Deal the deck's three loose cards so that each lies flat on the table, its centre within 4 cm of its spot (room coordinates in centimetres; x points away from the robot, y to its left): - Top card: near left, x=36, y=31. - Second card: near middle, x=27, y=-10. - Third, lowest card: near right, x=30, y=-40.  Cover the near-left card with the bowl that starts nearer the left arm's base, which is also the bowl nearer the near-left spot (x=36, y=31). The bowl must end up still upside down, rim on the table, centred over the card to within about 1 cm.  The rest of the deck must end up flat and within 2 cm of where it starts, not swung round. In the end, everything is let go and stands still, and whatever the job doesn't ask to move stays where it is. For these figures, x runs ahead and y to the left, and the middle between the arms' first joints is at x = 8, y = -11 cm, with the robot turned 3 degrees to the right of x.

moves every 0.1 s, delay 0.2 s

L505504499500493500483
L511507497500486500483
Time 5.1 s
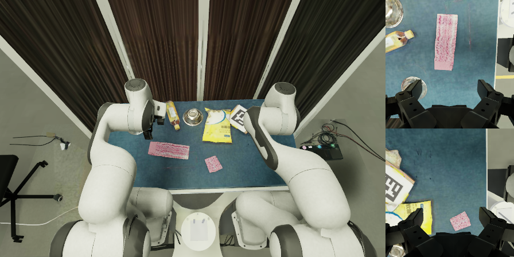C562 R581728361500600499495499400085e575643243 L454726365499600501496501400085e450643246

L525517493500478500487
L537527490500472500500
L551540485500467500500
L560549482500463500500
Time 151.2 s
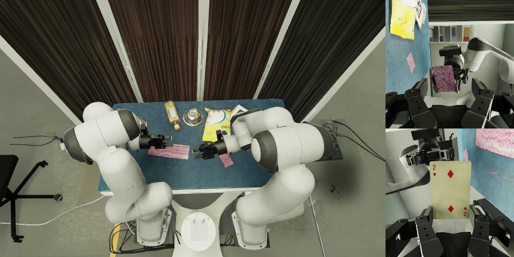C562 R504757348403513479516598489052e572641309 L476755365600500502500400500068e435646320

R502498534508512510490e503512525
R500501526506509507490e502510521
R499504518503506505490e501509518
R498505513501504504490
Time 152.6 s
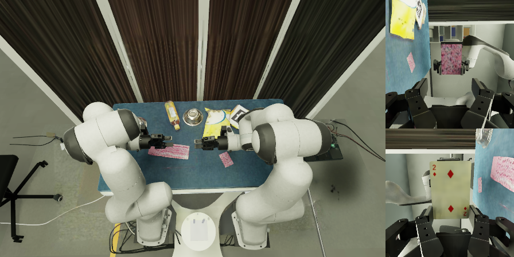C562 R505754360400502496501600501052e574643314 L476755365600500502500400500068e435646320

R498503506
R498503506
R498503506
R498503506
R498503506
R499503505
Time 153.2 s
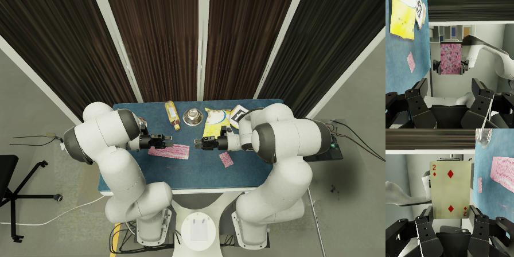C562 R505754361400501496501600500052e574644315 L476755365600500502500400500068e435646320

R499503504
R499502502
hold
hold
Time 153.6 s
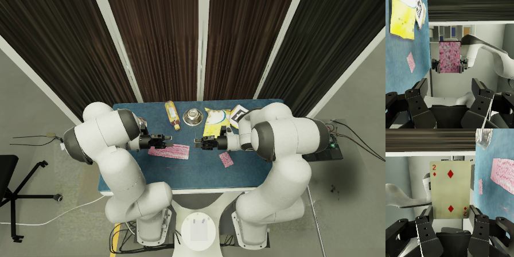C562 R505755362400500497500600500052e574645316 L476755365600500502500400500068e435646320

hold
hold
L506500502500500500506
L511500503500500500506
L525501507
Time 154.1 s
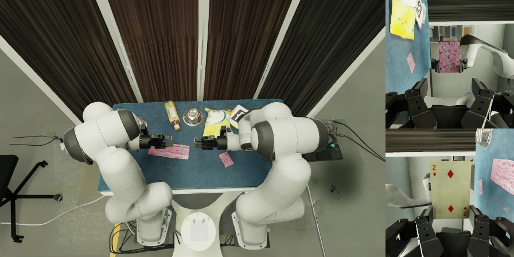C562 R505755362400500498500600500052e574645317 L476755365600500502500400500069e435646320

L537501511
L545502513
L548505512499500501500
L541506509
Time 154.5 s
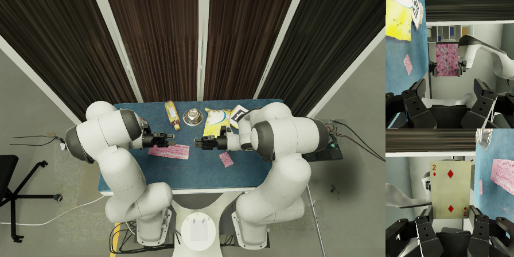C562 R505755362400500498500600500052e574645317 L480754366600499502499400499074e436646320

L533507506
L525508504499499503500
L521508503499498503500
L518508502499498503500
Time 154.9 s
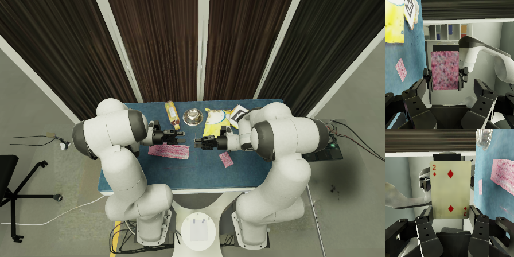C562 R505755362400500498500600500052e574645317 L494753370600497499497400499074e441646322

L518507501499498503500
L513507500499498503500
L509507500499498503500
L505507500499498503500
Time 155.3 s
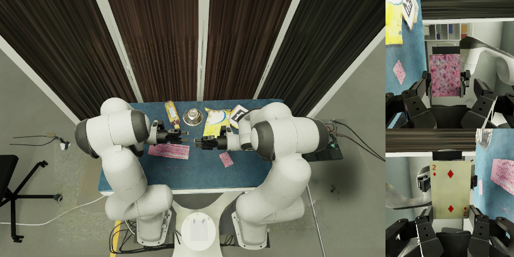C562 R505755362400500498500600500052e574645317 L498754371600498499498400498074e442647323

L503506500499497503500
L503506500499497503500
L503506500499497503500
L503506500499498503500
L503506500499498503500
L503504499
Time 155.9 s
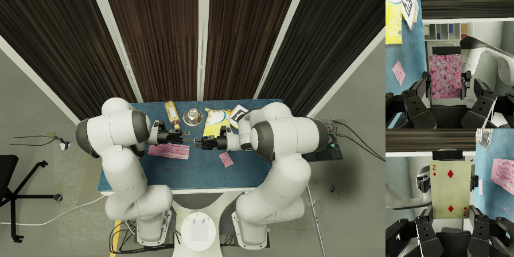C562 R504755362400500498500600500052e574645317 L499754371600498499498400499074e443647323

L503503500
L503503500
L503503500
L503503500
L504503500
L503502499
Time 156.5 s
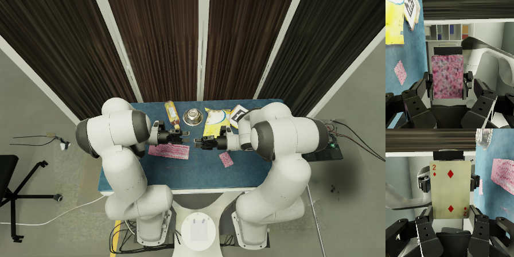C562 R504755362400500497500600500052e574645317 L499755371600499499499400499074e443647323

L502500499
hold
hold
hold
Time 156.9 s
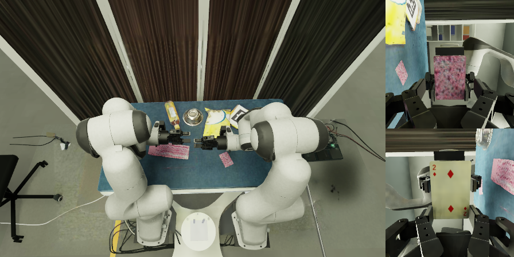C562 R504755362400500497500600500052e574645317 L500756371600500500500400500074e443646323

L504499500
L506499499
L511499498
L513498498
L515498497
L515498497
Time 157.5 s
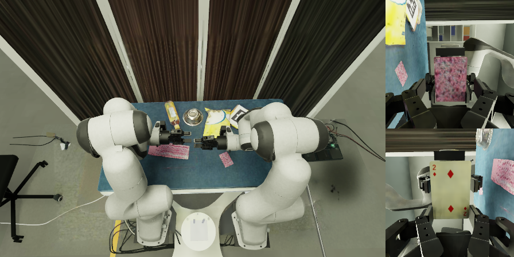C562 R504755362400500497500600500052e574645317 L502756371600500501500400500074e444646323

L513498498
L511499498
L506499499
L503499499
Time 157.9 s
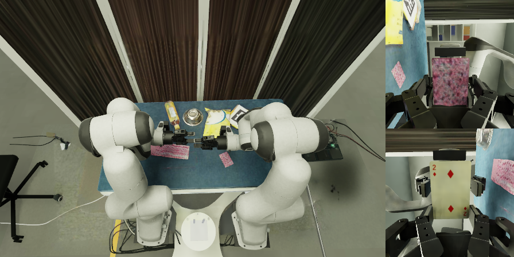C562 R504755362400500497500600500052e574645317 L506756371600500500500400500074e445646322

L500498499500499500494
L500498500500499500494
hold
hold
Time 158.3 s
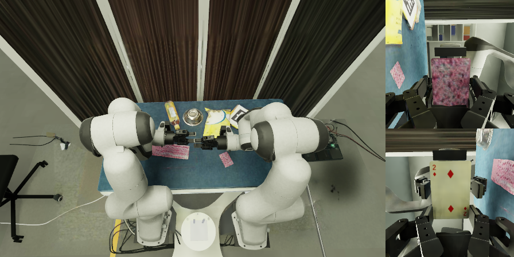C562 R504755362400500497500600500052e574645317 L507756370600500501500400500070e446646322

hold
hold
hold
hold
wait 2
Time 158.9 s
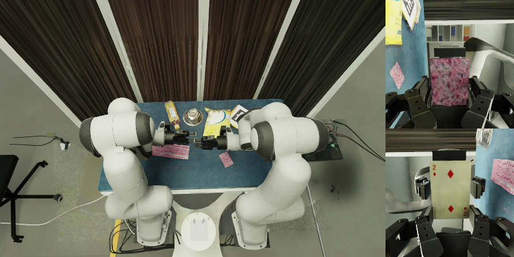C562 R504755362400500498500600500052e574645317 L507755370600500501500400500068e446646322

L500501500500500500493
L500501500500500500493
hold
hold
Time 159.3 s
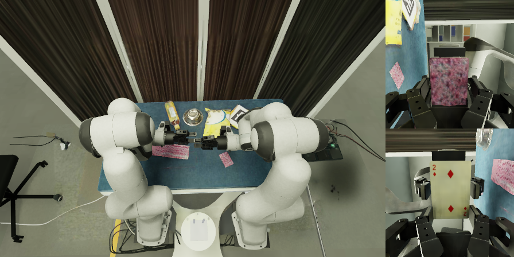C562 R505755362400500498500600500052e574645317 L507755370600500501500400500063e446645321

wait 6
L500500500500500500493
L500500500500500500493
hold
hold
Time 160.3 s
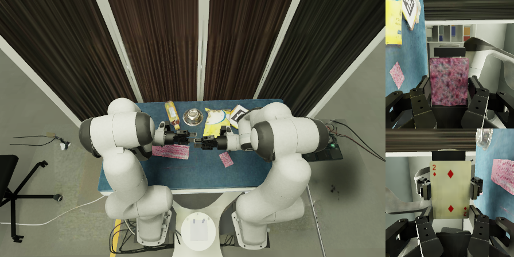C562 R505755362400500498500600500052e574645317 L507755370600500501500400500056e446645321

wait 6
L500499500500500499495
L500499500500500499495
hold
hold
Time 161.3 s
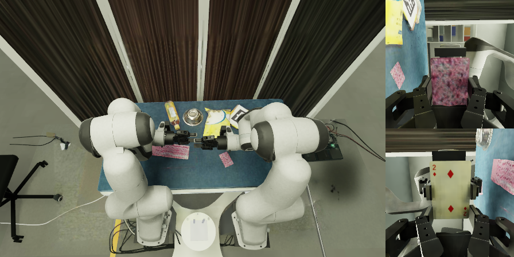C562 R505755362400500498500600500052e574645317 L507755370600500501500400500052e446645321

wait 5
L500499500500500499490
hold
hold
hold
hold
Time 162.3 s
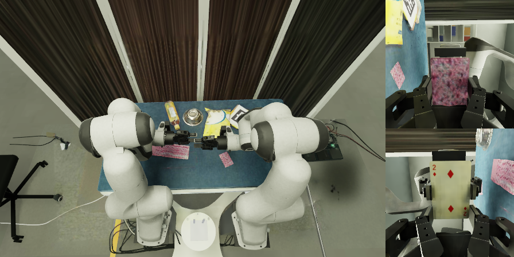C562 R505755362400500498500600500052e574645317 L507755370600500501500400500052e446645321

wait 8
R500500500500500500514
R500500501500500500507
R500500501500500500507
L499503501
R501502501 L499503501
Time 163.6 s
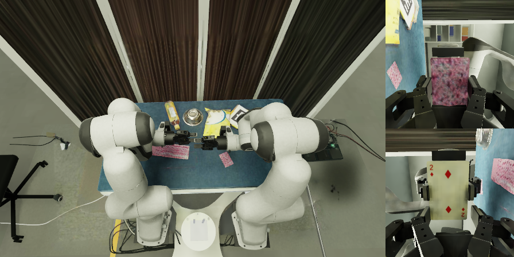C562 R504755362400500497500600500060e573645317 L508754370600498501498400500052e446646322

R502502501 L499504501
R502502501 L499504501
R502502501 L499504501
R502502501 L499504501
R502502501 L499504501
R502502501 L499504501
R501502501500500500517 L499504501
R501501501500500500517 L499503501
R501501501500500500514 L499503500
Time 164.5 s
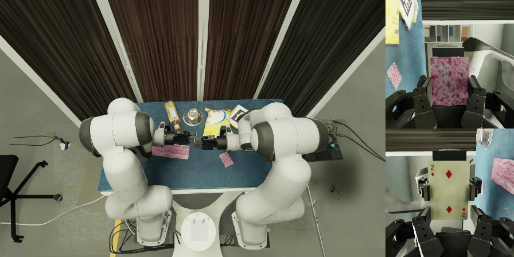C562 R504755362400500497500600500061e573645316 L507755370600498501498400500052e446646322

R501500501500500501505 L500502499
L500502499
L500502498
L500502498
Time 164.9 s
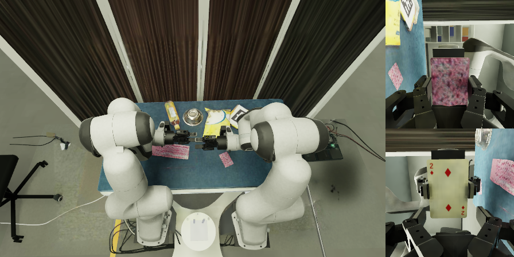C562 R504756362400501497501600500077e573645316 L507755371600499501499400500052e446646322

L500502498
L500502498
L500502498
L500502498
R501498501500500501508 L500501498
R500498501500500501508 L500501498
R500498501501500501506 L501500498
R500498501 L501500498
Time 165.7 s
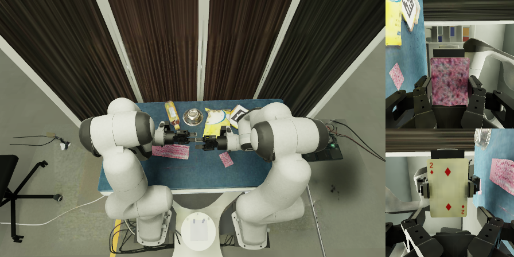C562 R505756362400501498501600500082e574645317 L507755371600499502499400500052e446646322

R500498501 L501500498
R500498501 L501500498
R500498501 L501500498
R500498500 L501500498
L501500498
L501500498
R505499500 L500500498
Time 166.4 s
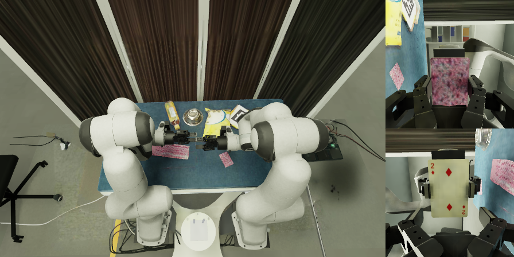C562 R505755362400500498500600499085e574645317 L507755371600499502499400500052e446646322

R510499500
R519499499
R525499498
R535497496
R541494494
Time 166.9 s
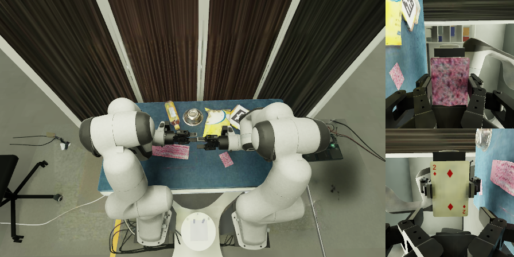C562 R507755362400500498500600500085e575645317 L507755371600499501499400500052e446646322

R542492493
R540491492
R530491493
R521491493
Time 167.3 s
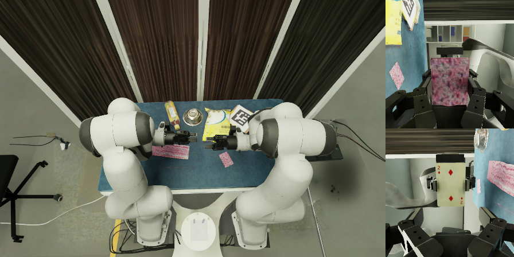C562 R519755362400499499499600499085e579645317 L507755370600499501499400500052e446646322

R511492494
R504493495
R501494495
R501494495
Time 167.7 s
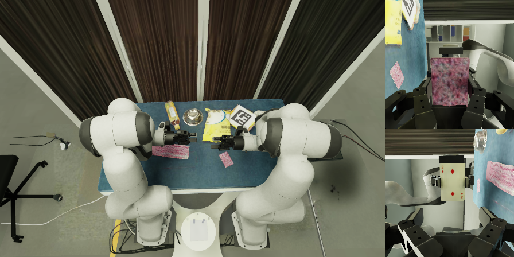C562 R526754362400499499499600500085e581644316 L507755370600499501499400500052e446646322

R501495495
R501495496
R501495496
R501495496
R501495496
R501495496
R501495497
R500496497
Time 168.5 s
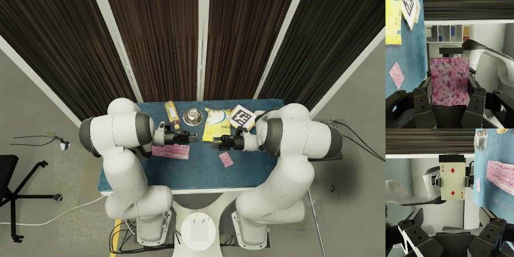C562 R526753361400499498499600500085e581644315 L507755370600500501500400500052e446646322

R500498498
R499500497
R498501497
R498501497
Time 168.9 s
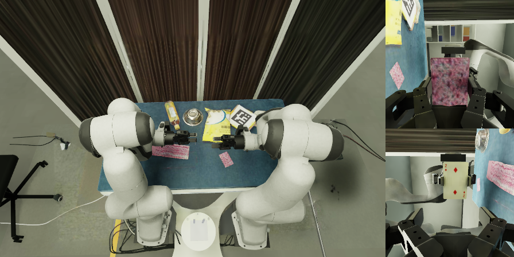C562 R526752361400499497499600502085e581643314 L507755370600500501500400500052e446646322

R498501497
R498501498
R498501498
R498501498
R498501498
R498501498
R498501498
R499501499
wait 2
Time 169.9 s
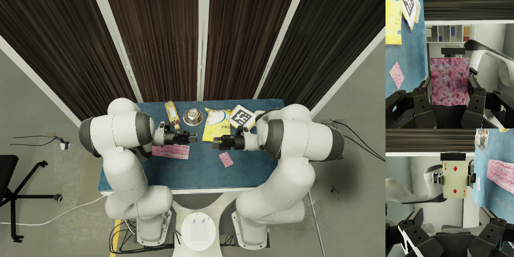C562 R526752361400499497499600501085e581643314 L507755370600500501500400500052e446646322

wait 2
R501501500e500499499
R507503499500499496500e501498495
R515505496500497493500e503496489
R527509494500495487500e505493482
R540511494501494482500e507490475
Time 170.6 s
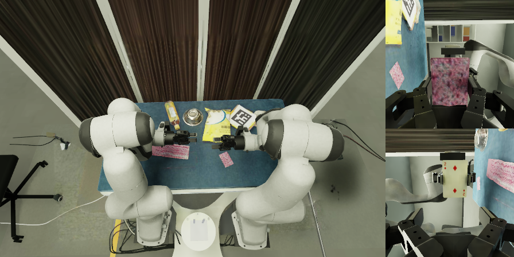C562 R527752360400500497500600500085e582643313 L507755370600500501500400500052e446646322

R554513495502494477500e507488468
R568515497503494473500e506488463
R579516497503495468500e503488460
R591516498503496464500e498488457
